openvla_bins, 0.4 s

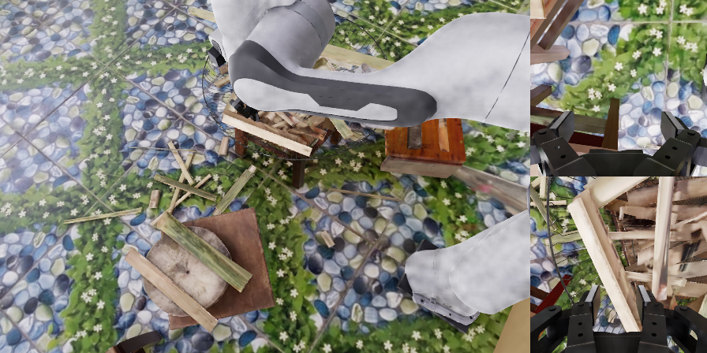R -7 -152 706, 10 37 92, 74 -65 18, 36. L -113 413 557, 3 41 91, 79 55 -27, 85. Camera 987, -2 -38 -92

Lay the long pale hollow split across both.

137 104 138 127 130 130 109 128 128 128 128 128 128 255
